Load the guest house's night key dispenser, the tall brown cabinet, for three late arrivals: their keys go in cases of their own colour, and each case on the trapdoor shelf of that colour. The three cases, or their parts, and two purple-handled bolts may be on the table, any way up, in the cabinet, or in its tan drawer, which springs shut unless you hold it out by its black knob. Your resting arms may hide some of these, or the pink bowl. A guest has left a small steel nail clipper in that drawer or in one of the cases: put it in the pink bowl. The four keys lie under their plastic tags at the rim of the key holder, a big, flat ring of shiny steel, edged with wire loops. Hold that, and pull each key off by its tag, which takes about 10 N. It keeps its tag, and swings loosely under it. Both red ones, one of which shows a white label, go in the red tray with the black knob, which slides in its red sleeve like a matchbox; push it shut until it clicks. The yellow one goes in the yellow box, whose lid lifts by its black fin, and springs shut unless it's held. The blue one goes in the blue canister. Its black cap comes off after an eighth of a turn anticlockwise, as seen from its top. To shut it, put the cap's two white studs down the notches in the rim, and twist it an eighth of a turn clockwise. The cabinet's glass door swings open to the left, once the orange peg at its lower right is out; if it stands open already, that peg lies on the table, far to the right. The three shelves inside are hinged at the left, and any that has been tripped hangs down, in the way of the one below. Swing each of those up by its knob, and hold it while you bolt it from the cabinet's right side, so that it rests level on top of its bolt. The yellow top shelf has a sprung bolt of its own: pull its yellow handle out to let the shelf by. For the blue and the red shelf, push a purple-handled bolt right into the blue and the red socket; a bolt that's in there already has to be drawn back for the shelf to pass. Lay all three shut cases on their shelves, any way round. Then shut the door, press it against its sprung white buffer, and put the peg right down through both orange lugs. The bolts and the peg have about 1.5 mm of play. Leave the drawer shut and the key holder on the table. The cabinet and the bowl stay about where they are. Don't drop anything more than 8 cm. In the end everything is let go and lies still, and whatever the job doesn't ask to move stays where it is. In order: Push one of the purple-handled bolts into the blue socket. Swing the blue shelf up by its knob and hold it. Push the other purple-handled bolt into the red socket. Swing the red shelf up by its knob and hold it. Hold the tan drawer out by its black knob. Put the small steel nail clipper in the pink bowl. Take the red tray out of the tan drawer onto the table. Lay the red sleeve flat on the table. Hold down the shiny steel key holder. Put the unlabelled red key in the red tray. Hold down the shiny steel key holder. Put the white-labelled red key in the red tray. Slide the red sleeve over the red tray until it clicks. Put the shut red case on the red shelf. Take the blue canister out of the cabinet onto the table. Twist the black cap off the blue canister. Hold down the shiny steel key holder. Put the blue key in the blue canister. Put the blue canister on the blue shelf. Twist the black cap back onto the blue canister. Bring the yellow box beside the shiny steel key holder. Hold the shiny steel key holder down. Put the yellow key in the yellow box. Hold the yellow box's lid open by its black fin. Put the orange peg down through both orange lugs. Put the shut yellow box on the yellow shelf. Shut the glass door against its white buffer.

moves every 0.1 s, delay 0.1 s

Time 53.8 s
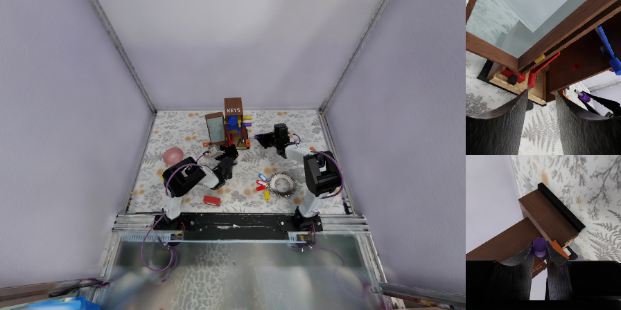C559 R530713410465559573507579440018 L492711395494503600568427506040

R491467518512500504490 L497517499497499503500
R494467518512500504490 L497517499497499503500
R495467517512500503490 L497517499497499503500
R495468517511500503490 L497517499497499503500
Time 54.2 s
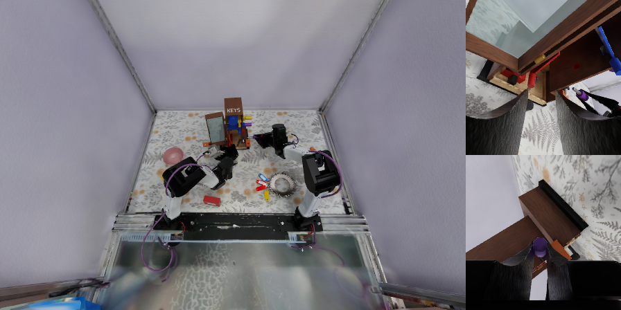C559 R529713411464558573507580440018 L492711395494503600569427507040

R495469516511500503490 L497515499497499503500
R495469516511499503490 L497510499
R495470515511499503490 L497505499
R495470515511499503490 L497504499
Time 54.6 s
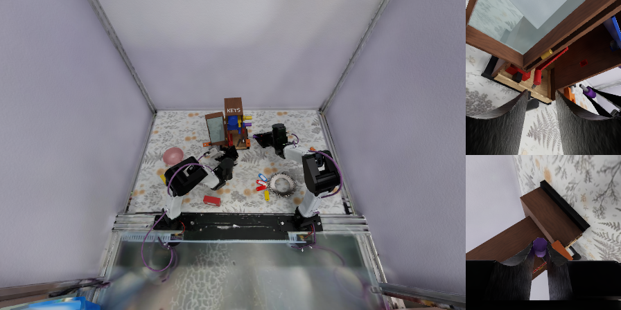C559 R529712411464557574506580441018 L492714395494505600570429508040

R495470515511499503490 L497504499
R495470515511499503490 L497504499
R495470515510499503490 L497504499
R495473513510499503490 L498503500
R496477511508499502490 L499502500
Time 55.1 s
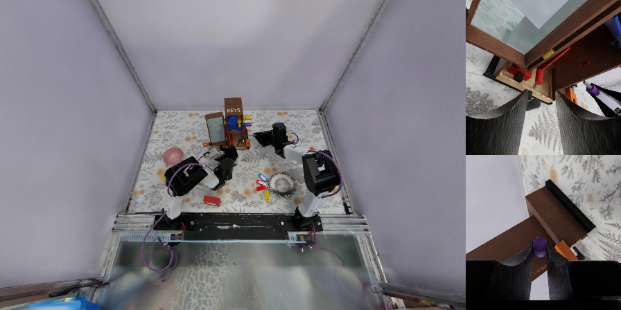C559 R528710412464555575506582443018 L491715394493505600570429508040

R497480509507499502490
R497481509507499502490
R497481509507499502490
R497481509507499502490
R497481509507499502490
R497481509507499502490
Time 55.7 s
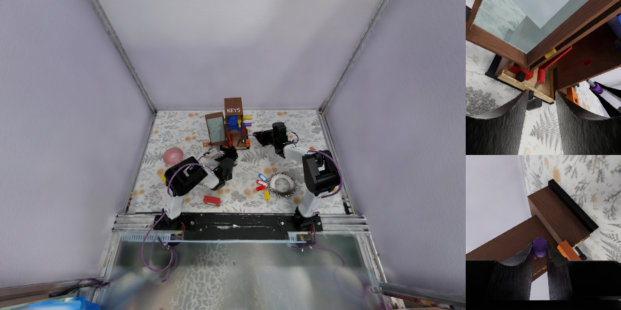C559 R528709413464554576505583444018 L491715394493506600571430509040

R497483508506499502490
R498487506505499501490
R499493502
R500497500
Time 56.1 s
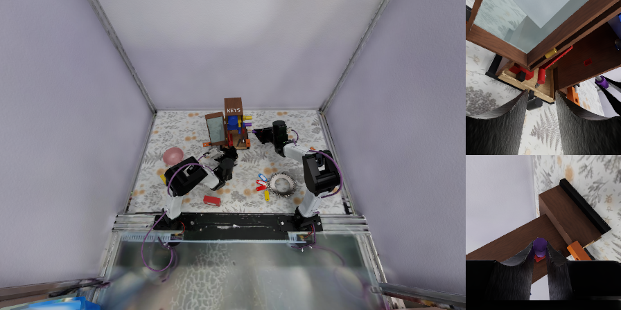C559 R527705415463549579504585448018 L491715394493506600571430509040

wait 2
L500499508
L500499515
L500499521
L504498524
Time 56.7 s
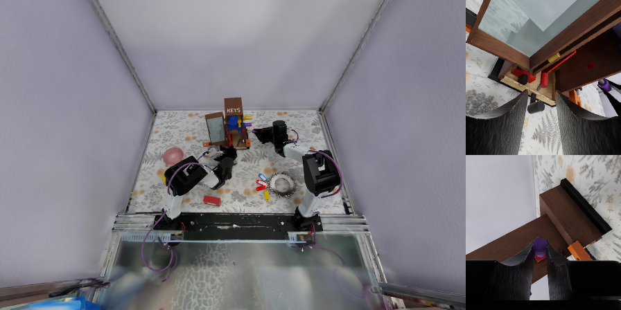C559 R527705415463549579504586448018 L489716396491506599571430511040

L508498517501503499500
L510498510501504499500
L511498504501504500484
L510496502501504500484
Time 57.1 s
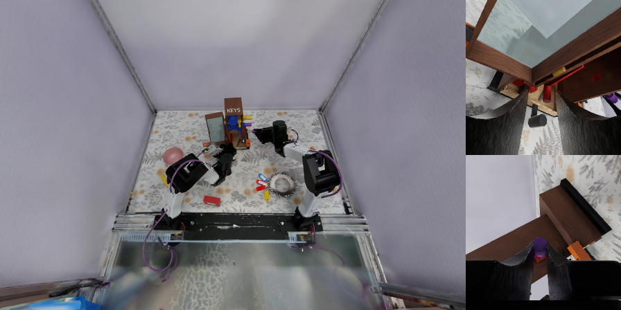C559 R527705415463549579505586449018 L488716401489506599570430512038

L510495502501504499488
L509496502501503500500
L509496502501503500500
L508496502501503500500
L516493501501504500500
L524491499501504500500
L530489499501504500500
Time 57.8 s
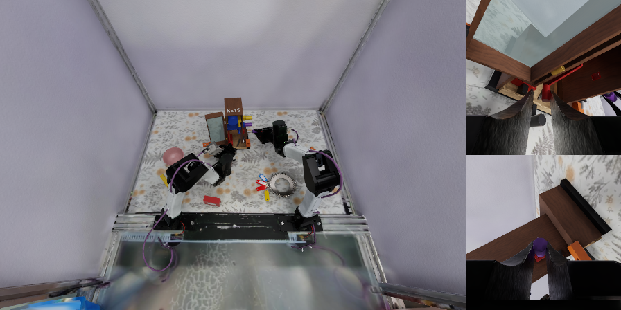C559 R527705415463549579505586449018 L489716401490506599570430512024

L532487498501503499500
L530487497
L526485498
L523482498
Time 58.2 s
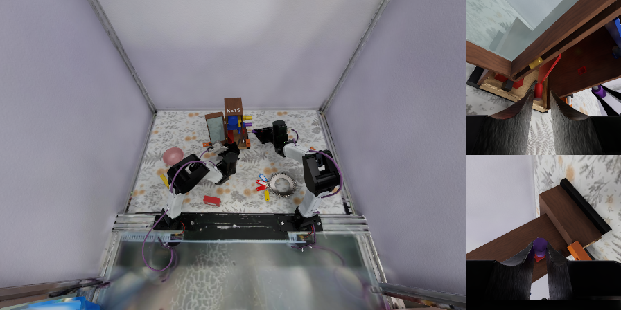C559 R527705415463549579505586449018 L496713401492506600570430510024

L522480498
R497500500 L521477498
R495500500499501500490 L520474498
R493500501 L519471497502502497500
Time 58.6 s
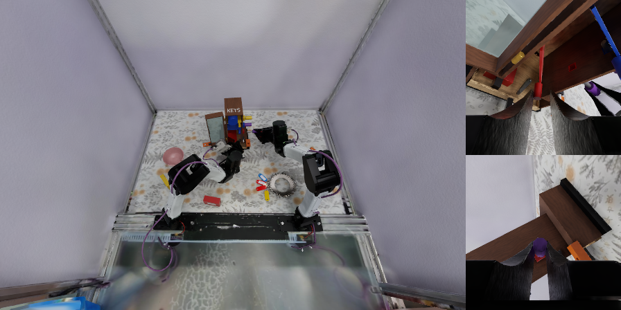C559 R527705415463549579505586449018 L500711402491507599571431511024

R492499501 L517468497502502497500
R494501501 L515465497503502497500
R498503502498502500490 L514463498503502496500
R501505502498503500490 L512463498503501496500
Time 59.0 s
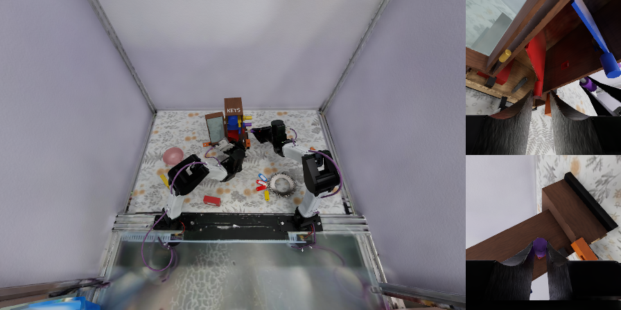C559 R525704415461548578506586450018 L502709402491508599573432512024

R501505502498503500490 L510467497503501496500
R501506502498503500490 L509468497503501496500
R501505502498503500490 L509469497503502495500
R501505502498503500490 L509467497504502495500
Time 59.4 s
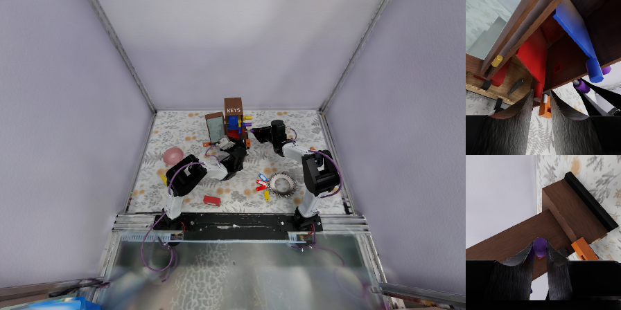C559 R525704415461548579506586450018 L503706402491509599573433513024

R501505502498503500490 L509465497504502495500
R501505502498503500490 L510466497504502495500
R501505502498503500490 L510469497504502495500
R501505502498503500490 L510471497504502495500
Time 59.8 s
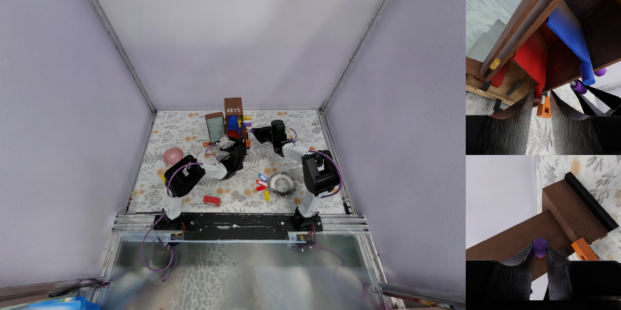C559 R525704415461548579505586450018 L503704402491509599573433513024

R501505502 L510474497504502495500
R501505501 L510474497504502495500
R501506500 L510473497504502495500
R501506500 L510473497504502495500
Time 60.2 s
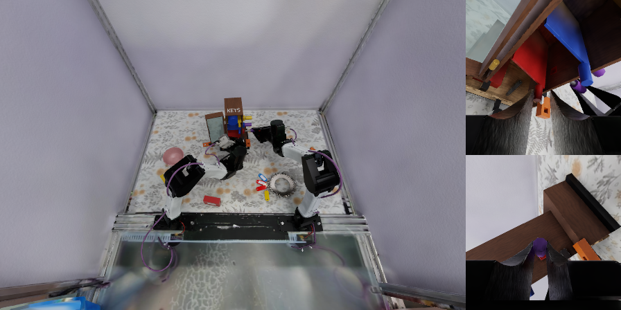C559 R525703416463548579504586450018 L503704402491509599573433513024

R500506500 L509473497504502495500
R500506500 L509473497504502494500
R500506500 L510473497504502494500
R500506500 L510473497504502494500
R500506500 L510473497505502495500
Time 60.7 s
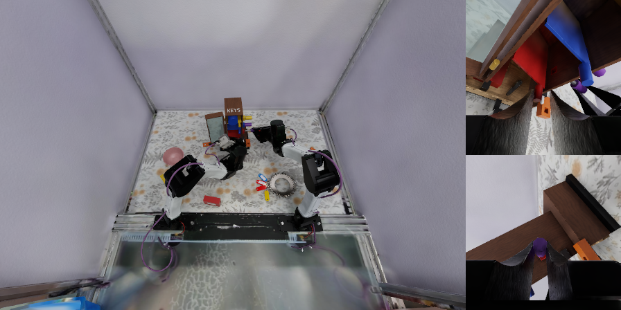C559 R525703416463548580504586450018 L503704402491509599573433513024

R500506500 L510472497505502495500
R500506500 L510472497505502494500
R500505500 L510472497505502494500
R500505500 L510472497505502494500
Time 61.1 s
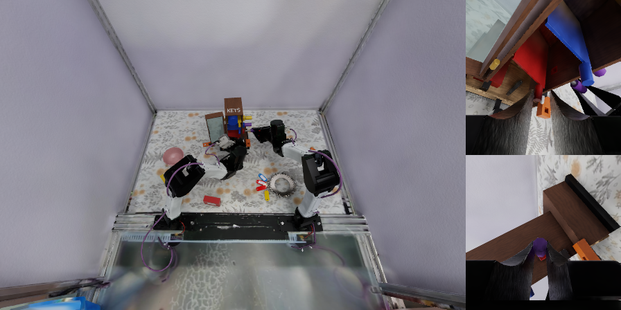C559 R525703416463548579504586449018 L503704402491509599573433513024

R500504500 L510472497505502494500
R500504500 L509472498505502494500
R500504500 L509472498505502494500
R500504500 L509474498504502495500
R500504500 L508477498504502495500
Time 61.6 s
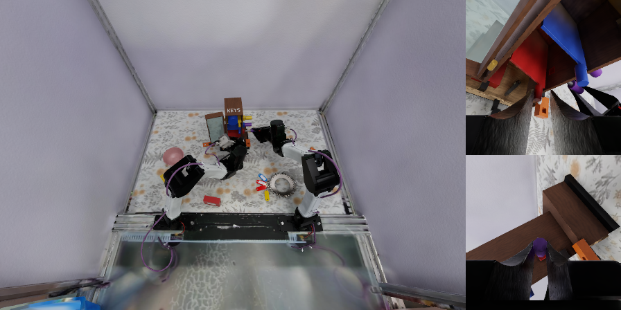C559 R525704416463549579504586449018 L503703402491509599573432512024

R500504500 L508479498504502496500
R500503500 L507480498503502496500
L507481498503502496500
L507481498503502496500
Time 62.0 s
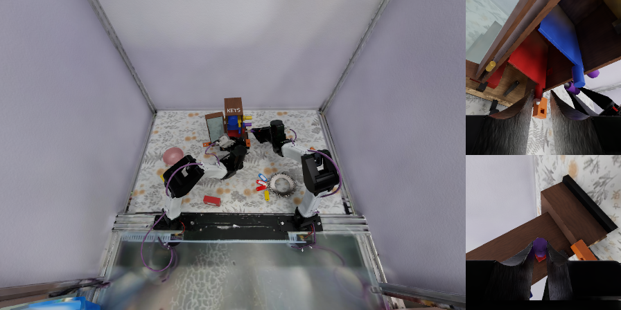C559 R525705416463549579504586448018 L503702402491508599572432512024

L507481498503502496500
L507481498503502496500
L507481498503502496500
L507482498503501496500
L506488498502501497500
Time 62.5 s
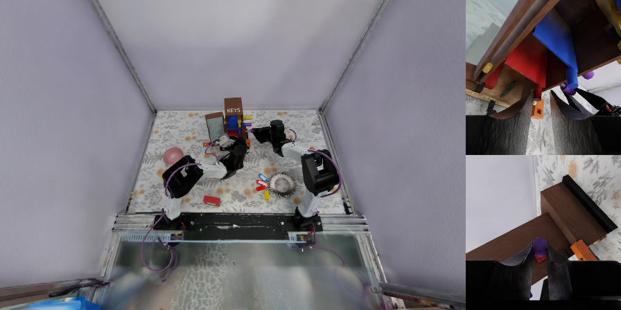C559 R525705416463549579504586448018 L504699402491507599571431511024

L505495499
L505500499
L506501499
L506501499
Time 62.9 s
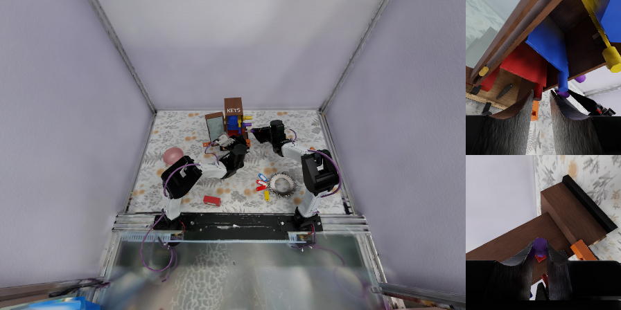C559 R525705416463549579504586448018 L504697402490506599570429511024

R500500500500503498490 L506501499
R499500501500505497490 L506501499
R499500501500505497490 L506501499
R501499501500504498490 L505501499
R502498501 L505501499
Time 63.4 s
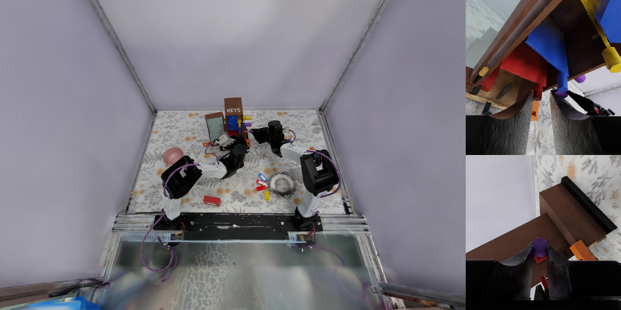C559 R524705415467550580505585448018 L504697402490506599570429511024

R502497501 L505501499
R502496501 L505501499
R501496501 L505501499
R501496501 L505501499
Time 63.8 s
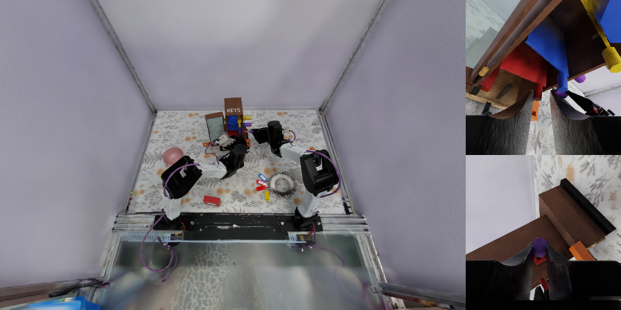C559 R524706416468551580504585448018 L504697402490506599570429511024

R501496501 L505501499
R501496501 L505501499
R501496501 L504501499
R501496501 L504501499
R501496501 L504501499
R501496501 L504501499
R501496501 L504501499
R501497500 L504501499
R501498500 L504501499
R501498500 L504501499
R500497500 L504501499
R501498500 L504500499
R501498500 L504500499
R501498500 L504500499
R500498500 L504501499
R500497500 L504500499
R500498500 L504500499
R501497500 L504500499
R500497500 L504500499
R500498500 L504500499
R500497500 L504500499
R501497500 L503500499
R500497500 L504501499
R500497500 L504501499
R500497500 L504501499
R501497500 L504500499
R500497500 L503500499
R500497500 L503500499
R498498500 L504501499
R496498500 L504501499
R494498499 L503500499
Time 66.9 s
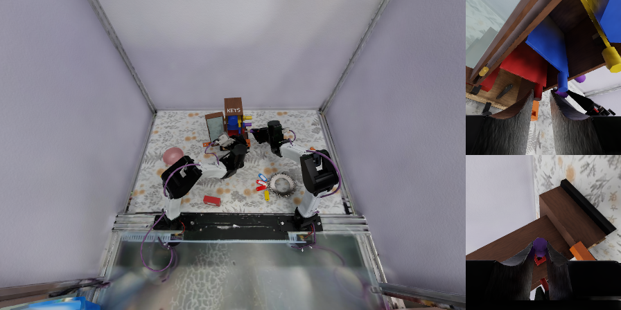C559 R525705416469551580504585448018 L504697402490506599570430511024

R492498499 L503500499
R493499498 L504500499
R492498496 L504500499
R493499493 L504500499
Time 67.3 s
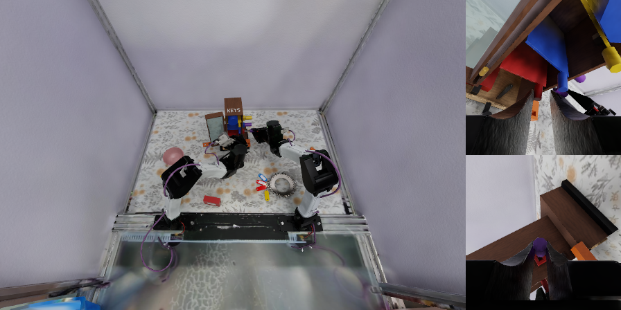C559 R524705416470551581504585448018 L504697402490506599570430511024

R493499491 L504500499
R491498491 L503501499
R490498491500497501490 L503501499
R488497493500497501490 L503500499
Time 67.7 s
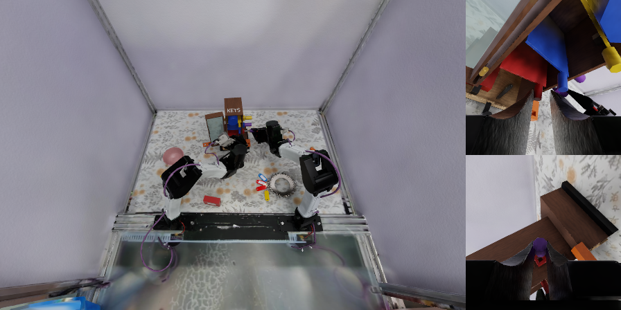C559 R524705416472551582504585448018 L504697402490506599570430511024

R485496495500496501490 L504500499
R480495494500495502490 L504500499
R475494493501494503490 L503500499
R470494492501492504490 L504500499
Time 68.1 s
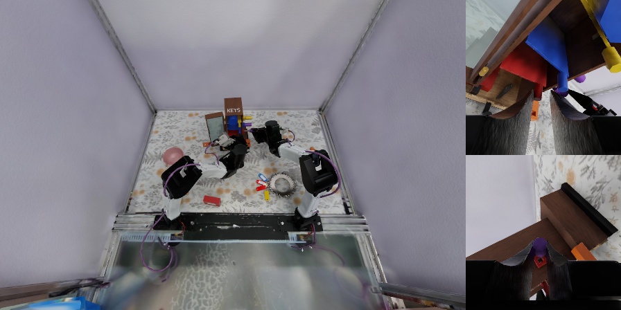C559 R524705416474551582504585448018 L504697402490506599570430511024

R465493491501491504490 L504500499
R465493491501490505490 L504500499
R462493490501489505490 L504500499
R458493489502487506490 L504501499
